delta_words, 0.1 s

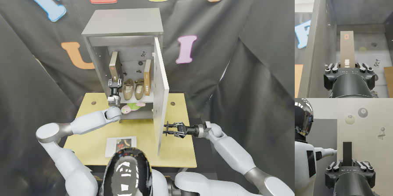R 84 725 361, -99 -17 0, 0 0 100, 30. L -238 641 759, -1 -38 93, 100 0 2, 41. Camera 1250, -2 78 63, 100 2 0

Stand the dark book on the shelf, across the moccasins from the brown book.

R close 30 L left 11 down 16 away 31 tipnear 1 ccw 2 close 41
